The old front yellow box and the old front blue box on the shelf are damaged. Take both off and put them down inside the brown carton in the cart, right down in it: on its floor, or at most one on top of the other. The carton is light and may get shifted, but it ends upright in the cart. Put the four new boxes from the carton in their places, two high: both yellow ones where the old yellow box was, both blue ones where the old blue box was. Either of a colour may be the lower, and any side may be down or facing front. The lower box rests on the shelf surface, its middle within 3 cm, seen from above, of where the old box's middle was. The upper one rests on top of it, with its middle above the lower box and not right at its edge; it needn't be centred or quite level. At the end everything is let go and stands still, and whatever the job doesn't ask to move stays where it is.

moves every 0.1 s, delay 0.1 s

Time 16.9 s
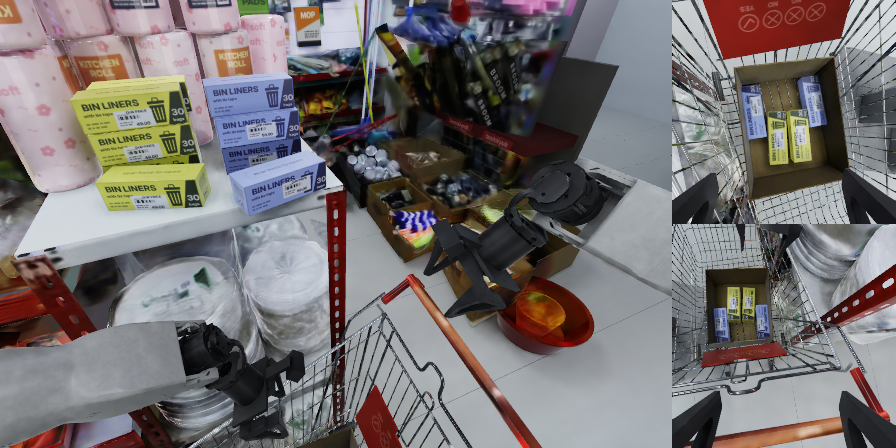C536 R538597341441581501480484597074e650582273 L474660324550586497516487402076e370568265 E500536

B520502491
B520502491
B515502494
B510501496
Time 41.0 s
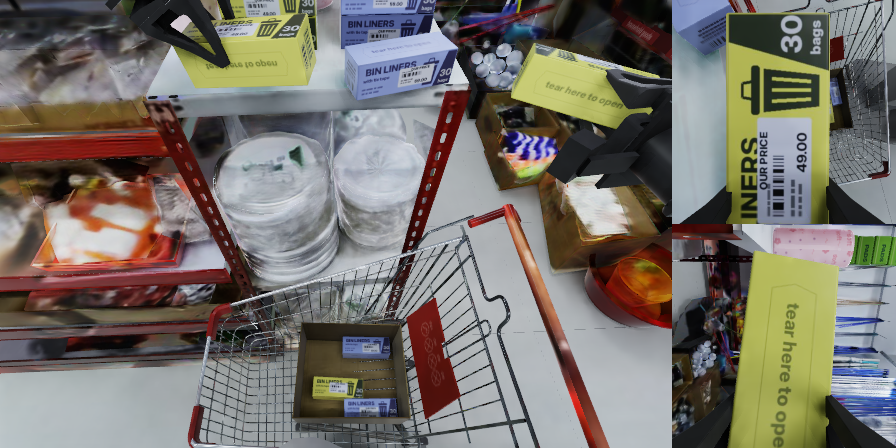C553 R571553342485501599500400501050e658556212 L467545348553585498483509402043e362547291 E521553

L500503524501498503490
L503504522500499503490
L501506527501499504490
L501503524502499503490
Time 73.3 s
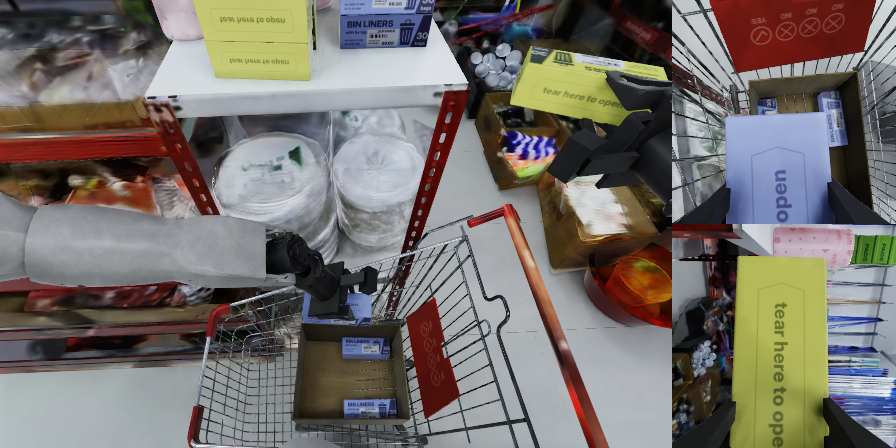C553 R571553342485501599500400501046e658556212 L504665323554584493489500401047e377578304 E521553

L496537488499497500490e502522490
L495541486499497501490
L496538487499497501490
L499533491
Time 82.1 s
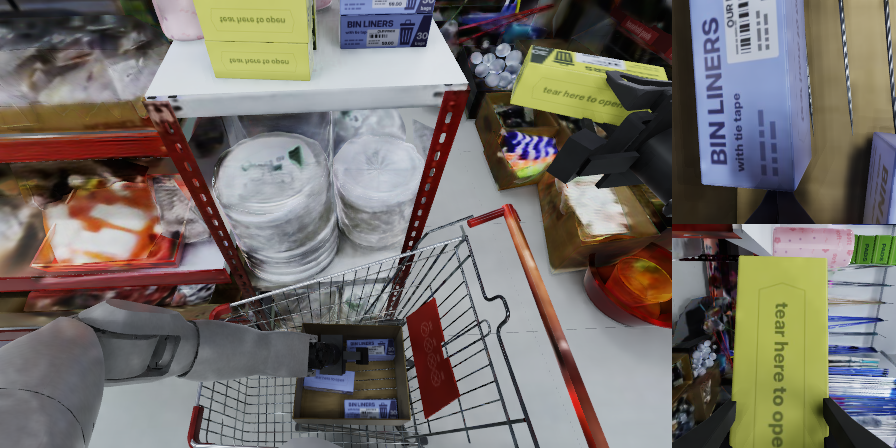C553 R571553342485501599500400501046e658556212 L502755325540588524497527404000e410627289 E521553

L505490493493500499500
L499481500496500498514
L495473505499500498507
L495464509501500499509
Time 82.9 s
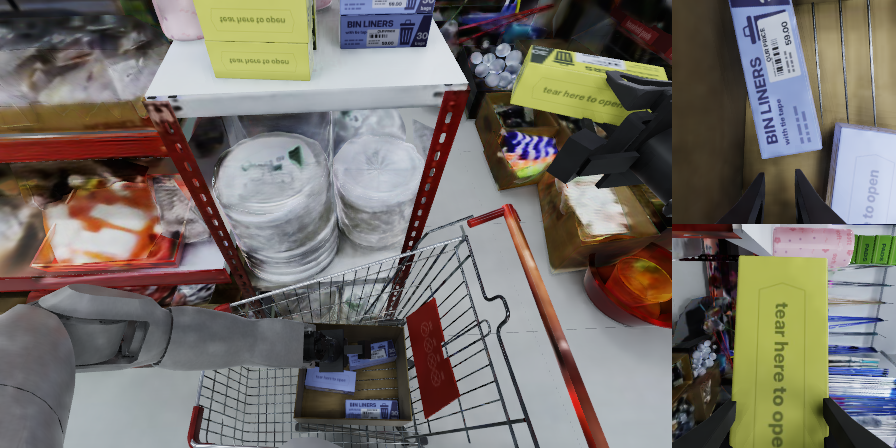C553 R571553342485501599500400501046e658556212 L503739323541589518500520402024e401620292 E521553

L522496501502494499523
L519502497501495500513
L511502496
L506502499500497500521
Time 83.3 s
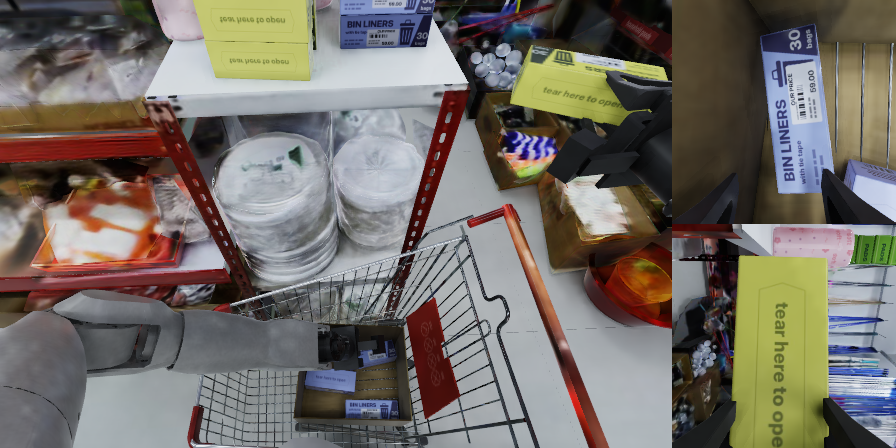C553 R571553342485501599500400501046e658556212 L511737324541588524507524403051e405623291 E521553

L505500504501497500521
L506500505502497501512
L509499502501497500500
L510499501500497500500
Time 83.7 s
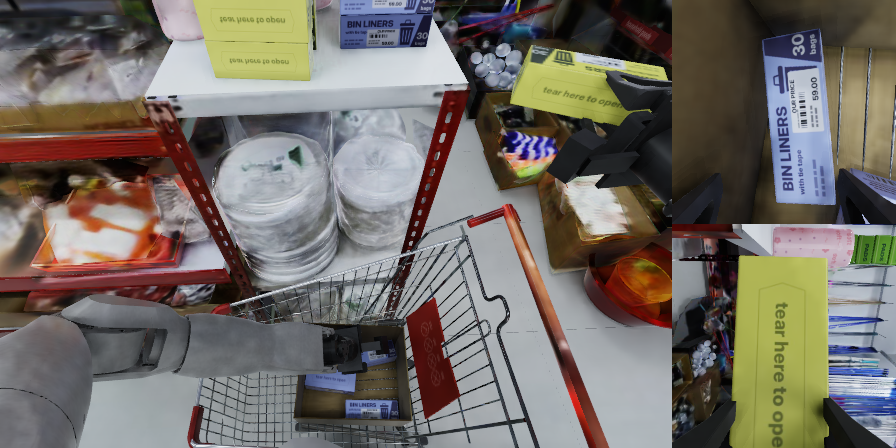C553 R571553342485501599500400501046e658556212 L513738325539588527511525404071e407625290 E521553

L508500502501497500500
L505500503
L503499501
hold
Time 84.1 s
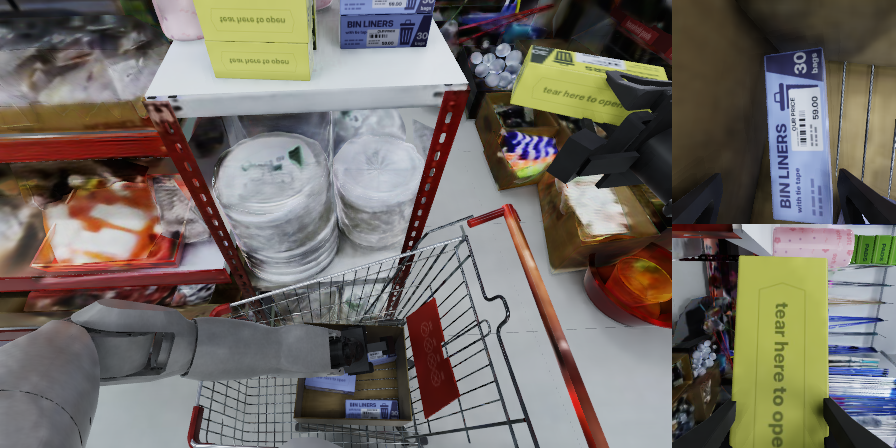C553 R571553342485501599500400501046e658556212 L516739325539587529513526404071e409627289 E521553

L499499502
L499499502
L499499502
hold
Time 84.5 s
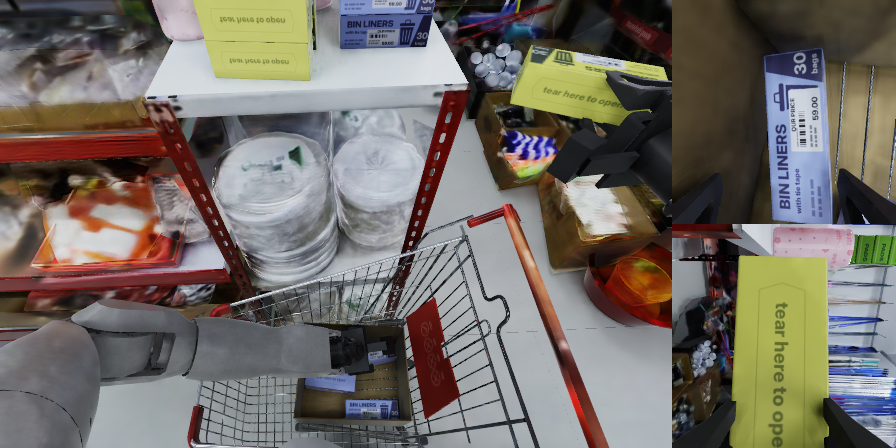C553 R571553342485501599500400501046e658556212 L515739325539587530513526404071e410627289 E521553

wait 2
L503506499500497500500
L506514498500494500500
L507518495499496500500
L506518492
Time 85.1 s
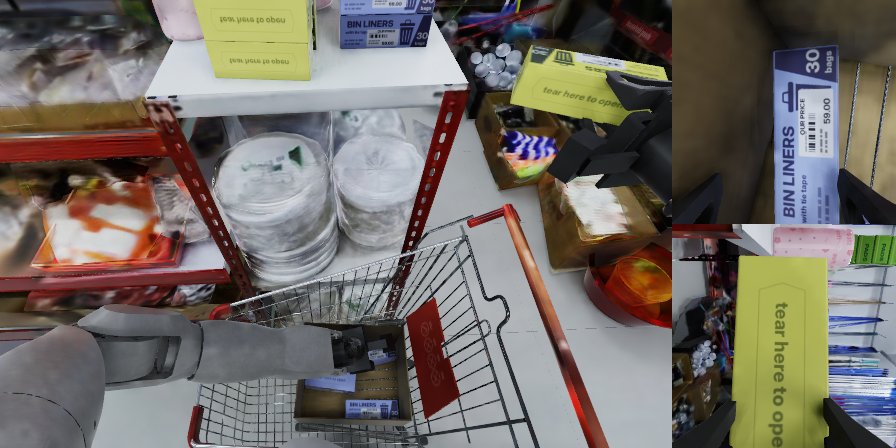C553 R571553342485501599500400501046e658556212 L516742326536588532518527405071e412629288 E521553

L503516497
L501516500
L500517497
L502516496
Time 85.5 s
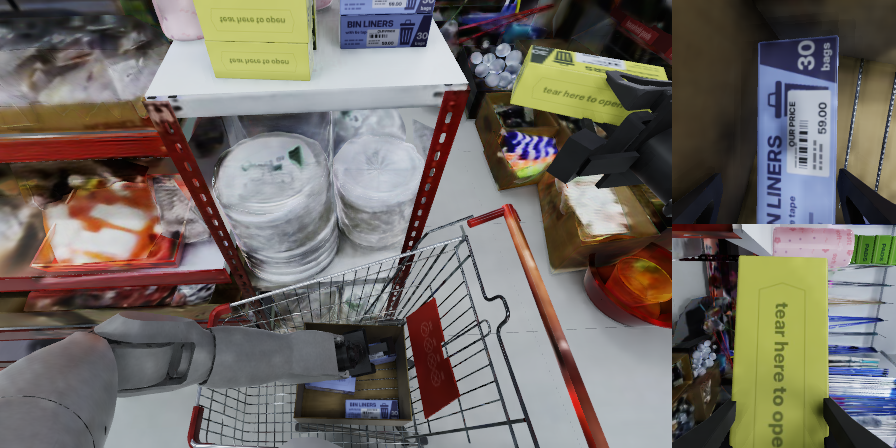C553 R571553342485501599500400501046e658556212 L516749326536588532520526406071e416632286 E521553

L503513495
L502510497
L502505497500501500460
L502501497500501500460
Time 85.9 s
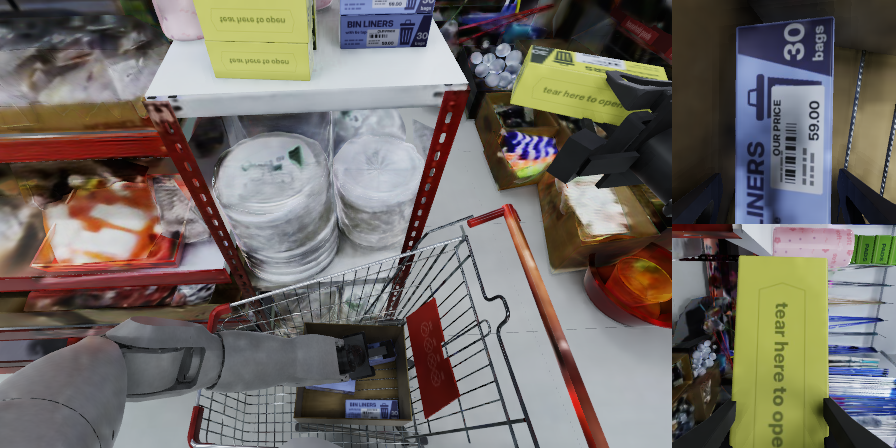C553 R571553342485501599500400501046e658556212 L516754326536588532520526405064e419634285 E521553

L502499498501501500471
L501499498500501499480
L502499497500501499480
L501499498500500500480
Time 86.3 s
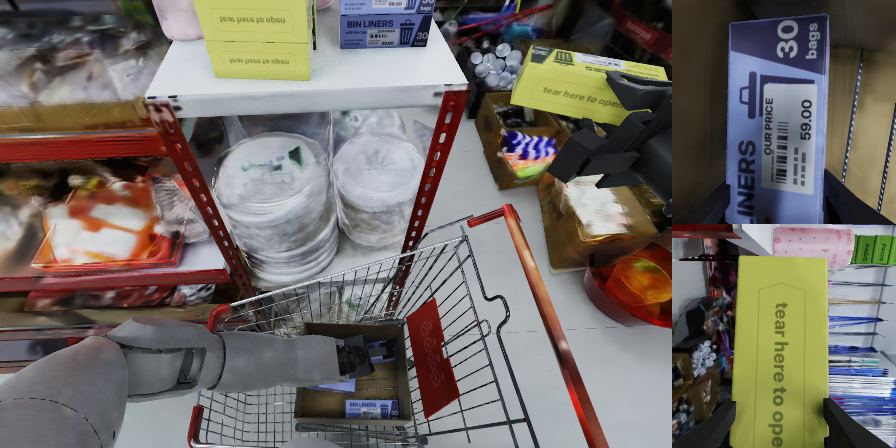C553 R571553342485501599500400501046e658556212 L516754326536588532519526405049e419634285 E521553

L501495498
L501491498
L501480499
L501470502
L500454503
L499441506
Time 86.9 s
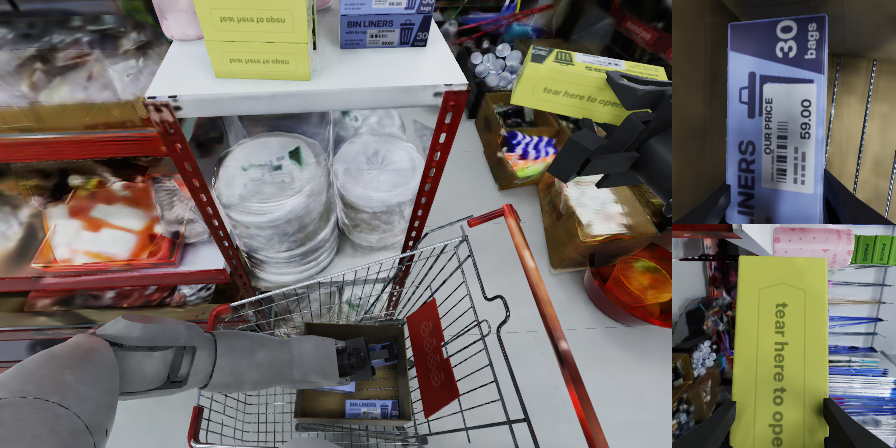C553 R571553342485501599500400501046e658556212 L517747322535589530518525405049e415632286 E521553

L498433508499502497490
L495433510498504496490
L491433511496505496490
L490434511495506496490e467457524
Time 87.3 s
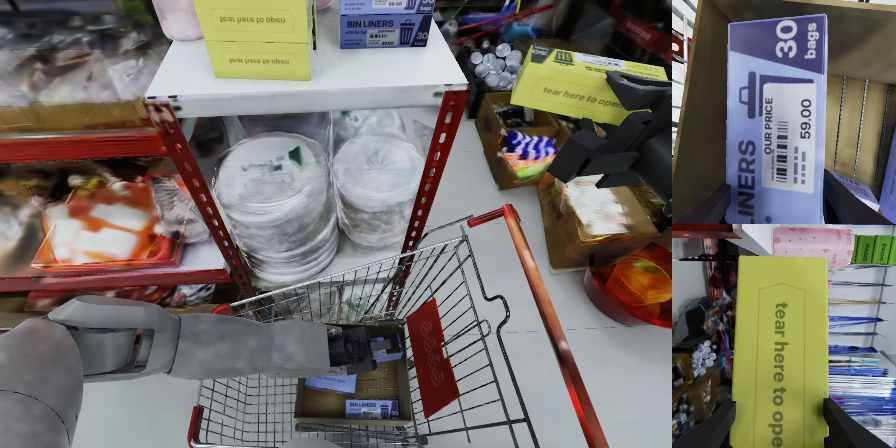C553 R571553342485501599500400501046e658556212 L516725320540589524515520403049e403622290 E521553

L492433512496507495490e470455524
L493430515497507495490
L494430515497507496490
L495432515498507496490
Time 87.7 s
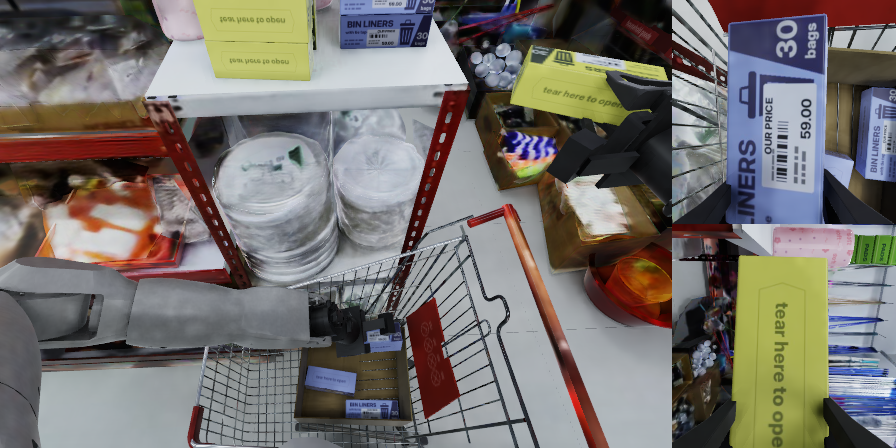C553 R571553342485501599500400501046e658556212 L513701321546588512506511401049e392607297 E521553

L496433517499507496490
L497432516499507497490
L497431517499507497490e485458514
L498431517499508497490e487458513
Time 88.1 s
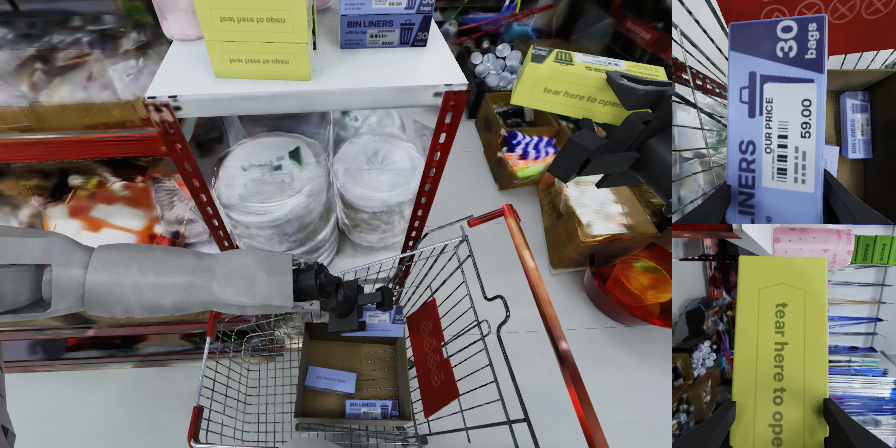C553 R571553342485501599500400501046e658556212 L511678325550586503496506400049e384594301 E521553

L498428516499508497490e487459511
L498424516499508496490
L498424518500507497490
L499429518501506497490
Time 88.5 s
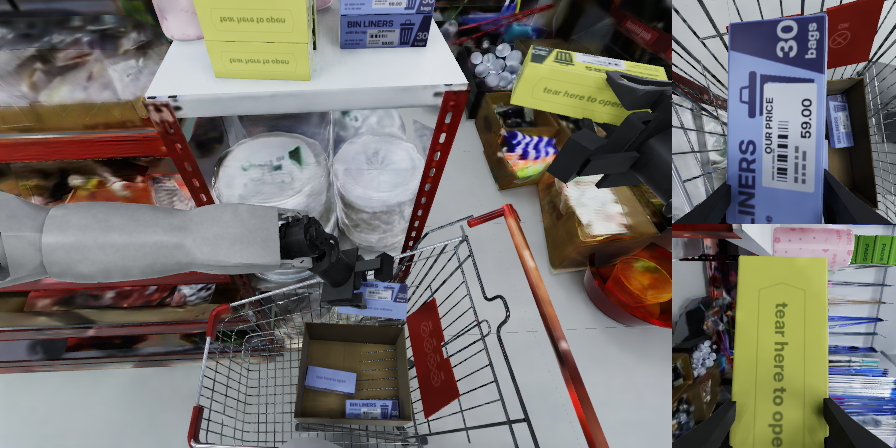C553 R571553342485501599500400501046e658556212 L510654328553585493484502401049e380581305 E521553

L500433514500505498490
L500434513500505498490
L502432514500504498490
L502432515501503499490e499470509
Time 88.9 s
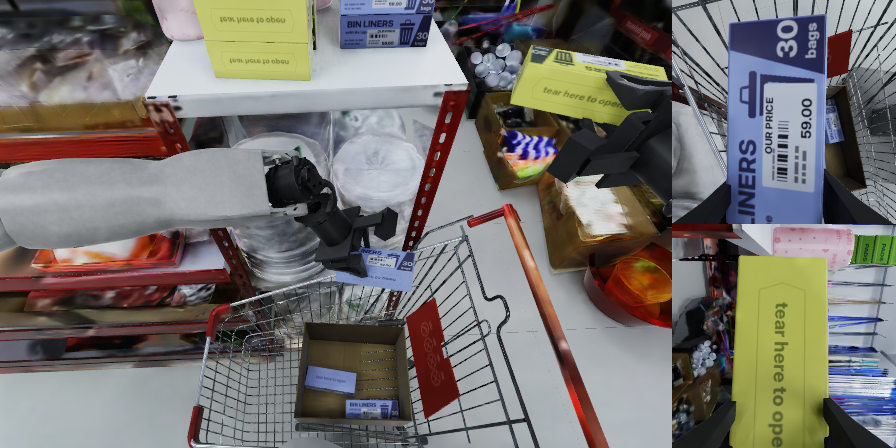C553 R571553342485501599500400501046e658556212 L509630332554583487476499403049e378572307 E521553

L502432514501503499490e501470510
L503428512501503499490e503470510
L504421514502502499490e505470511
L505417518504501499490
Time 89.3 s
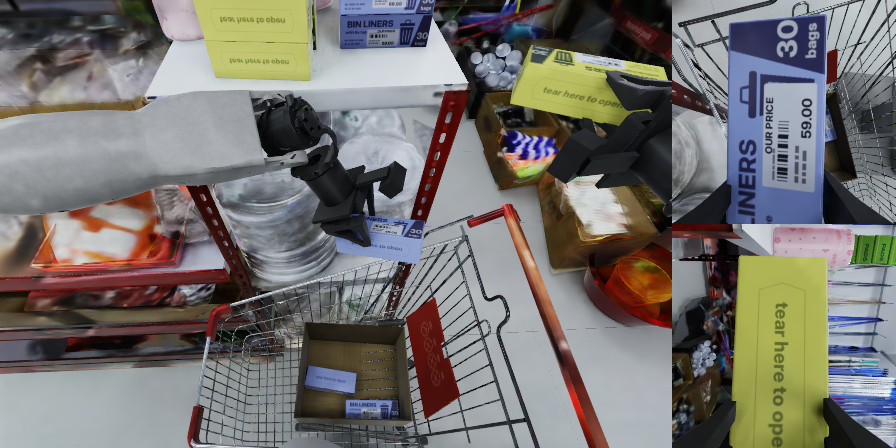C553 R571553342485501599500400501046e658556212 L510610335553583483473498404049e379564310 E521553

L506419516503501499490
L507425516504500499490
L507432513
L507434512e512466513
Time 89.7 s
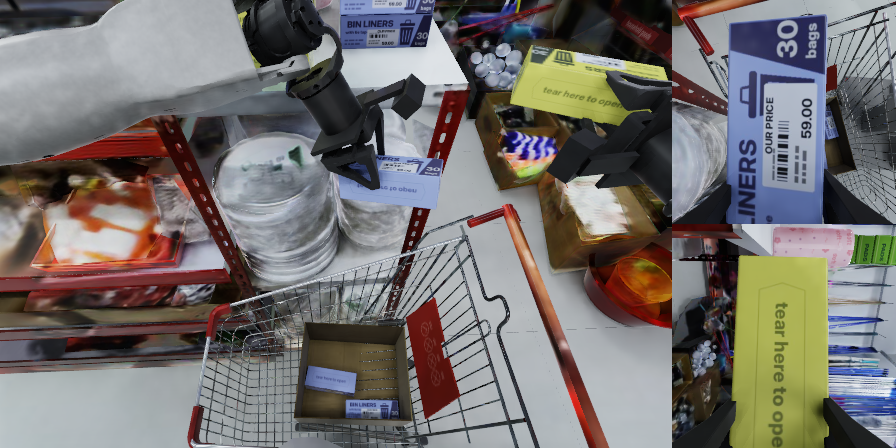C553 R571553342485501599500400501046e658556212 L511582340553583485472500404048e382555314 E521553

L507432514503500500490e513461512
L506426513503500501490e515457512
L507416514503500500490e518454512
L507431511504500499490e513461508
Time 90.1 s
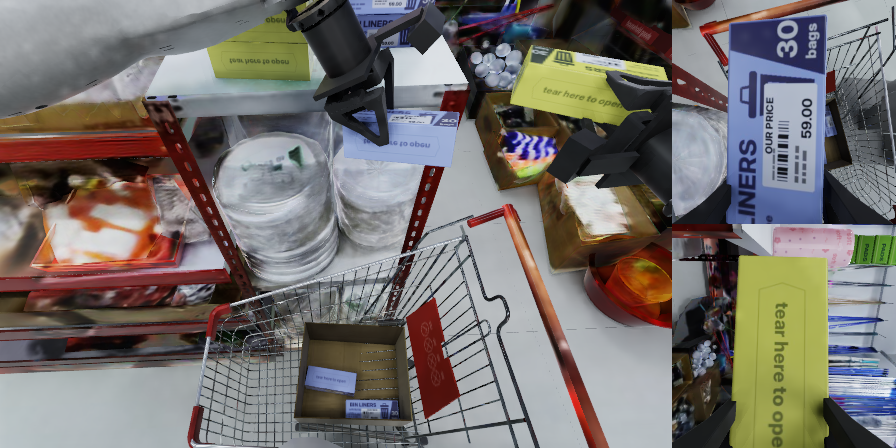C553 R571553342485501599500400501046e658556212 L513566344552584485471501404048e386546318 E521553

L506427511504499499490e514457507
L504448507e510469504
L503466504e506481503
L501484500
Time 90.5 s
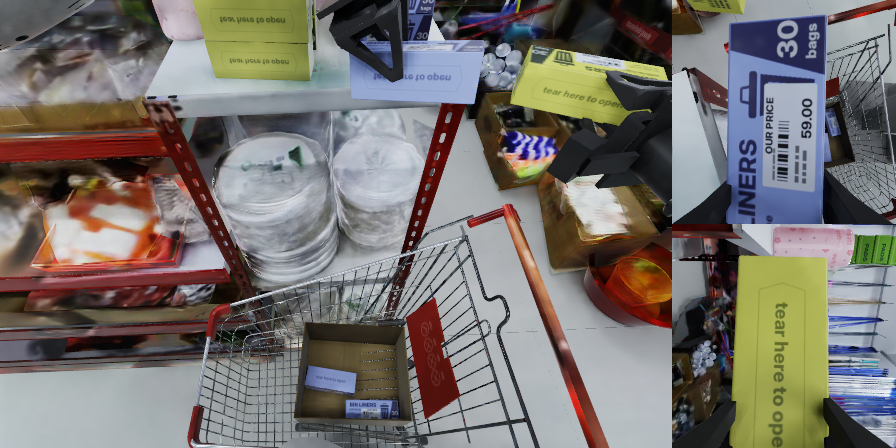C553 R571553342485501599500400501046e658556212 L515547347552584488472504404048e390536320 E521553

L500494498
L499498499
L499497499
L499497499
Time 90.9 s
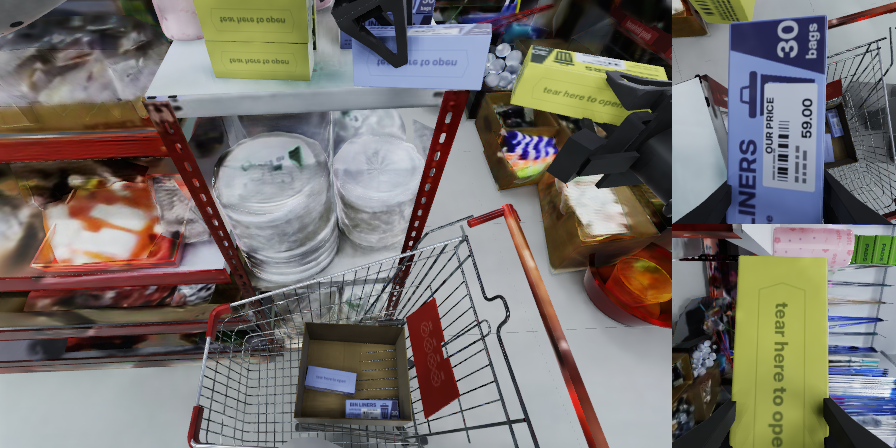C553 R571553342485501599500400501046e658556212 L515545347553584489472505404048e390534321 E521553

L500497499
L500497500
L500497500
L500498500
hold
L500498500
L500498500
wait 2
L499501515503499502490
L498504530506498503490
L499505530506498502490
L500503528505498502490
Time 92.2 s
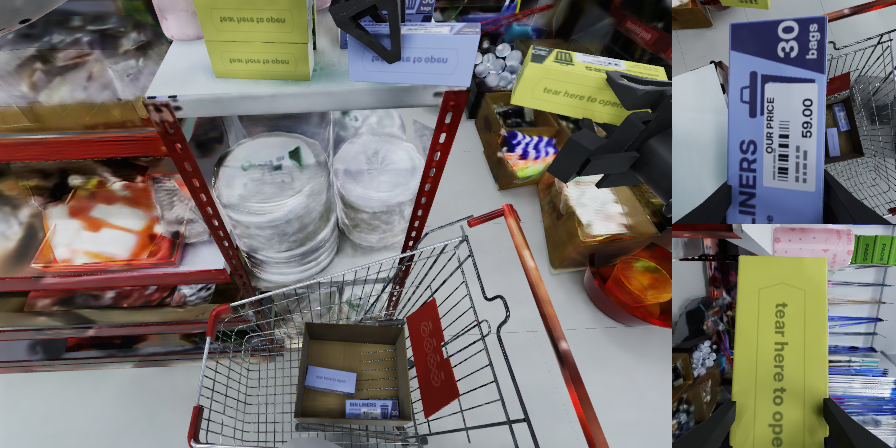C553 R571553342485501599500400501046e658556212 L514547354550586493474507404048e391533321 E521553

L500502530506498502490e505486501
L501502527506498502490e505485501
L500501522505498501490
L501500517505499500490
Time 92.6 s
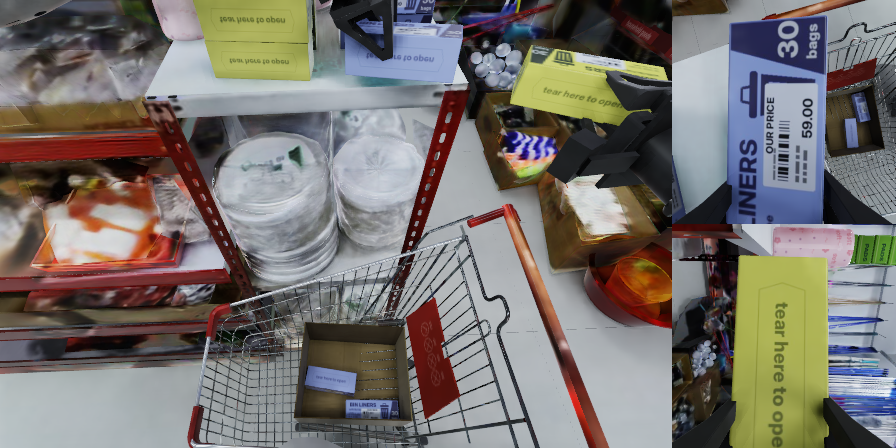C553 R571553342485501599500400501046e658556212 L513550364548588499477512404048e393531322 E521553

L500505517504499501490
L500507512
L501509506
L501509503
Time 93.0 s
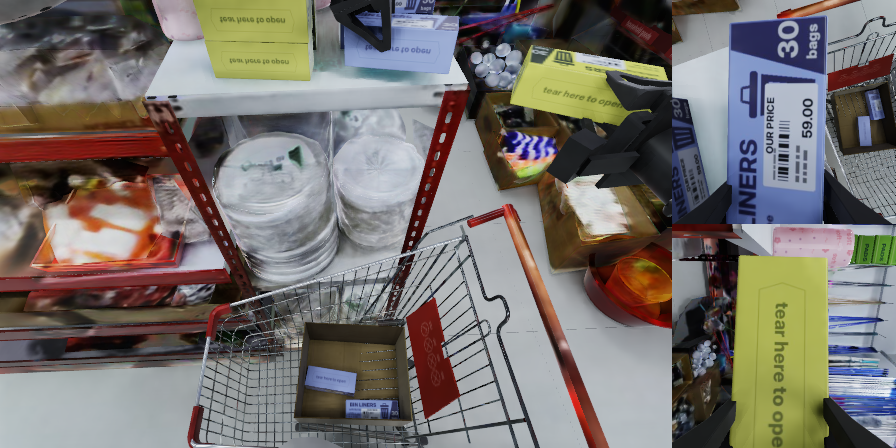C553 R571553342485501599500400501046e658556212 L513551369548588504478516404048e393531322 E521553

L501509502
L500509501
L500509501
L500508501
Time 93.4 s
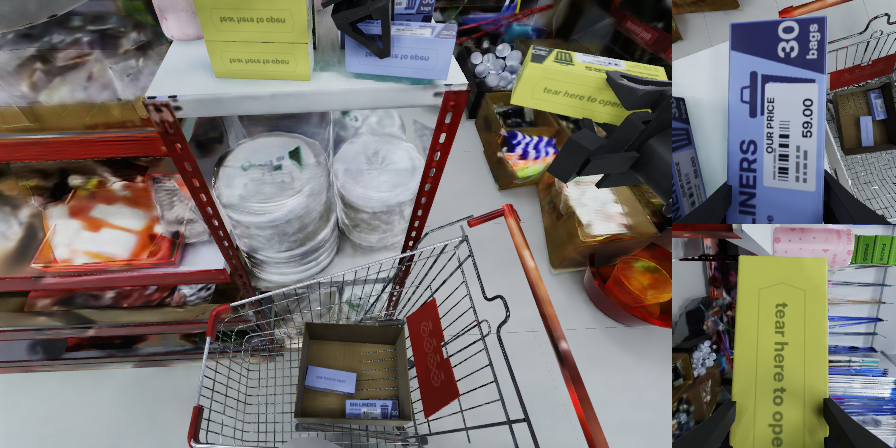C553 R571553342485501599500400501046e658556212 L513553370548588504478516404048e393532323 E521553

L500508501
L500505500501500501523
L500503500501500501523
L500501500501500500518
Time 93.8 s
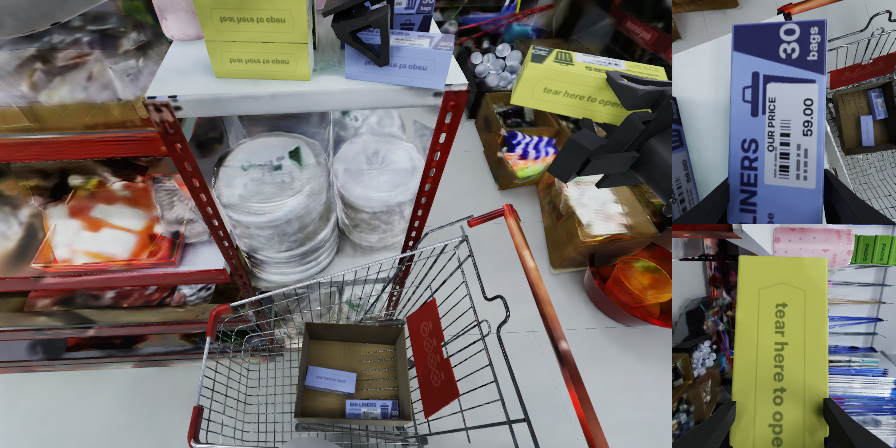C553 R571553342485501599500400501046e658556212 L514555370547588504478516404058e393532322 E521553

hold
hold
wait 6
R493508494500498500490 L500485501
R485518488 L500469500
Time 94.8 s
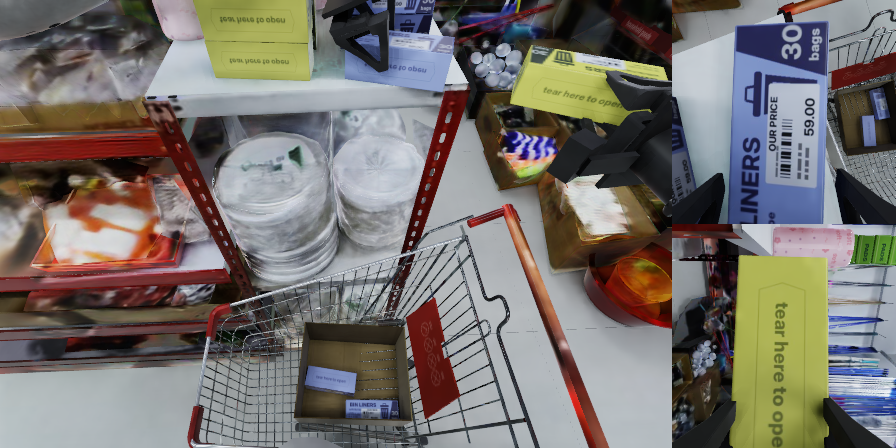C553 R571552342485500599500400500046e658556212 L513556370547588505478517404068e393532322 E521553

R488514490 L500474500
R484519490498497500490 L507470494500501499500
R481516490499497500490 L511471484497501500500
R475511490e496515510 L517481475495502500500
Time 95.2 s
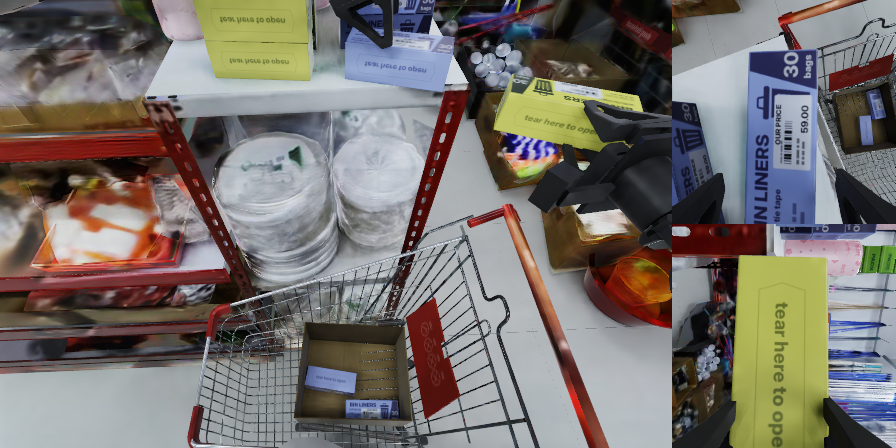C553 R567560338483501598499400501046e657559212 L514547368547588503477516404068e395529323 E521553

R471508492e495517516 L521491469495503500500
R473509494499498501490 L519499471495503500500
R473509496498498501490 L519501470495503500500
R475503497 L519501471495502500500e509491503
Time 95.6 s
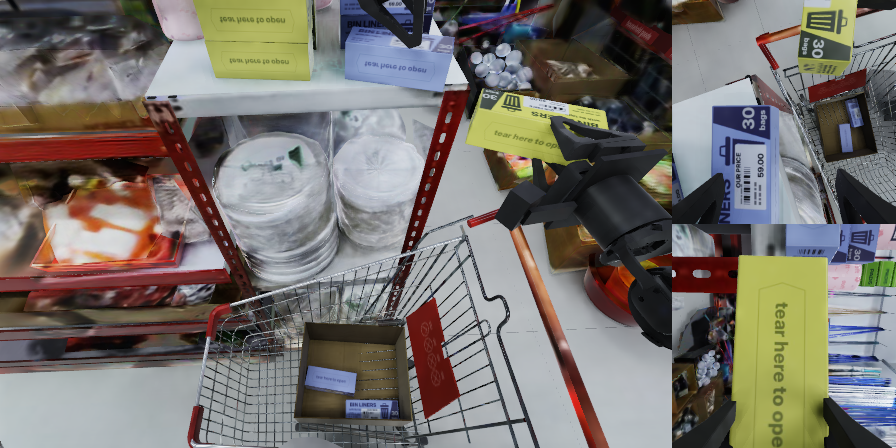C553 R558563335481502598500400502046e655564218 L521543357548588496474510404068e398526325 E521553

R476498498 L518502472495502501500e508483501
R481500498 L511500482497502501500
R485500498e495509510 L509492486
R488500499e495510509 L509493486499501500500
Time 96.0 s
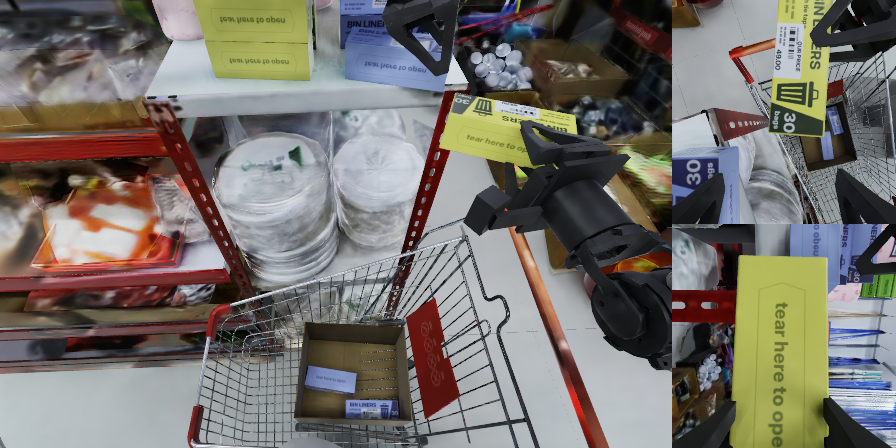C553 R550563335480501598500400501046e653566225 L527546348547588489471503404068e401523326 E521553

R488499499 L508496485497501500500
R489503499 L508497488
R489500499 L506497490499501500500
R491498499 L504497492
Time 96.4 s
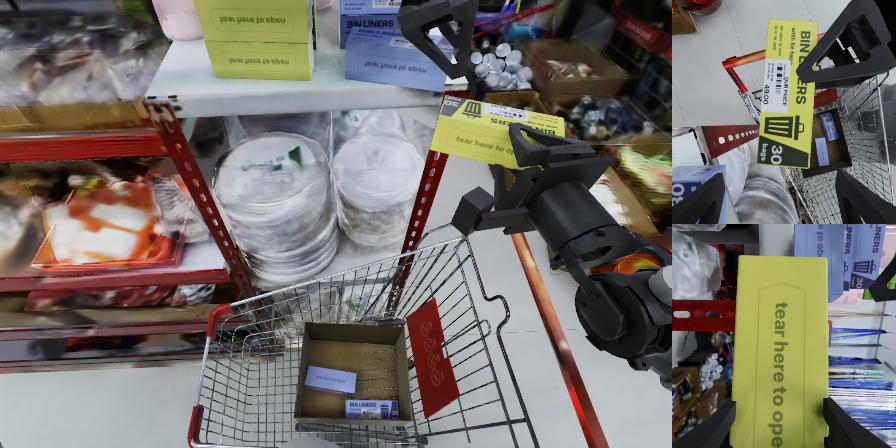C553 R547564335481502598500400502046e652568228 L530545344548587486470501405068e402520325 E521553

R493498499 L505497492499501501500
R493499498e497506503 L505498492
R493499498e497508503 L505497493499500500500
R494497499 L503497494
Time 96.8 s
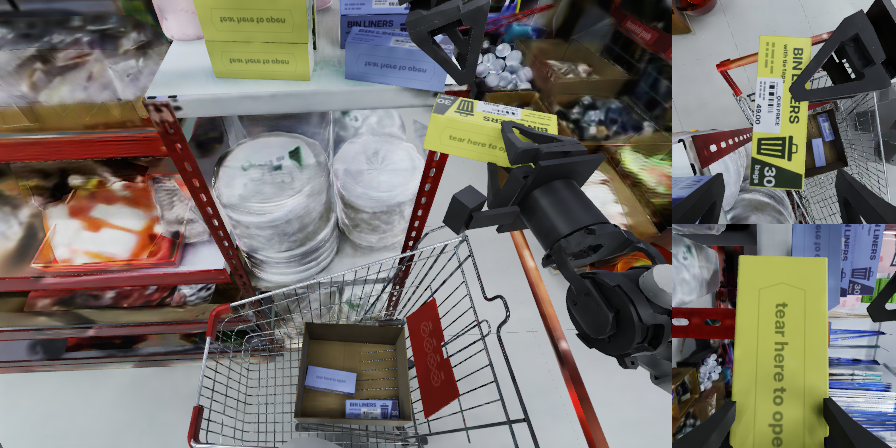C553 R545563335481501598499400501046e651569230 L532546341547587485469500405068e403518325 E521553

R495502499 L501497497
R498500499 L500497498
L500497499
L500497499
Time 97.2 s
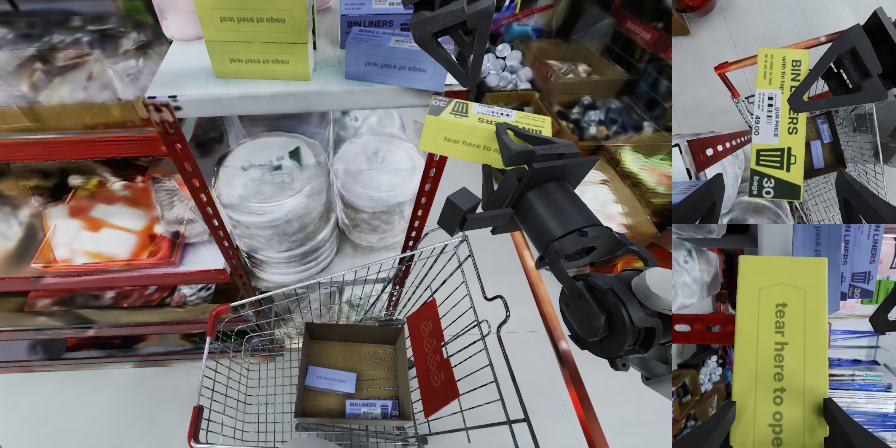C553 R544564335481502598500400502046e650571231 L532546340547587485469500405068e404517325 E521553

L500498499
L501498499
L501498500
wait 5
L502507500500502501500
L505515500500504501500
L506521500500504502500
L506521499500504501500
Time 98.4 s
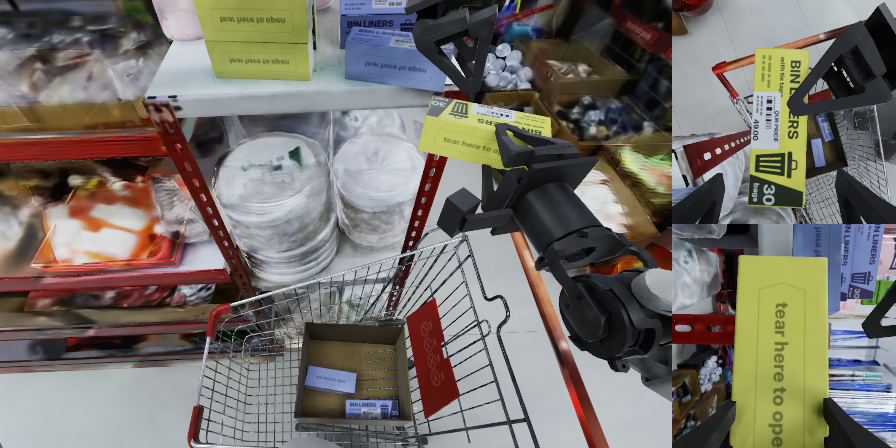C553 R544564335481502598500400502046e650571231 L533548340546587484467500406068e405517326 E521553

L504521500e505515507
Re499506497 L502519500e502518506
Re499508497 L500520500
L499519500
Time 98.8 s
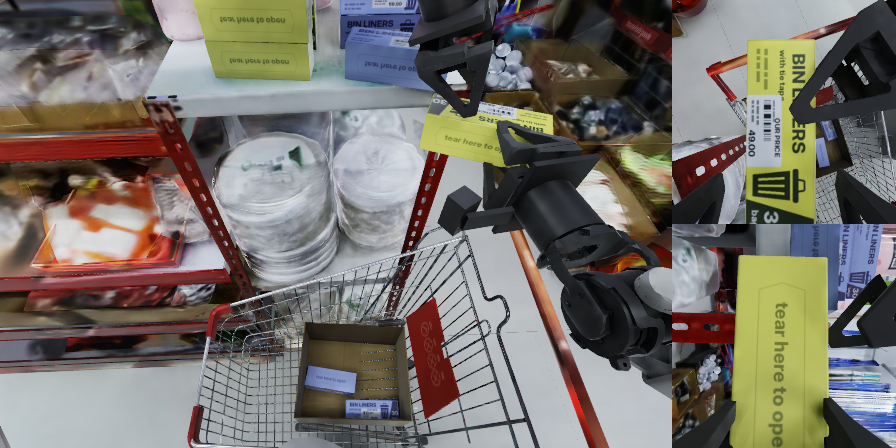C553 R544563335481501598499400501046e650571231 L535556340545588483464500407068e406521328 E521553

L499517500
L499517500
R500496500 L499515500
R499497500 L499513500
